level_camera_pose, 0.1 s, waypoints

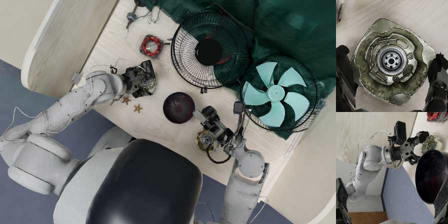R 99 1163 62, -67 16 72, 32 94 10, 119. L -87 1364 182, 58 79 20, 32 1 -95, 95. Camera 1387, 0 100 4, 100 0 0
R525791266433516572532594510119 L478841295558579520532501405095

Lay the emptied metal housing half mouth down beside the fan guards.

R525789267431512572523597505120 L479833295559578520531501405054
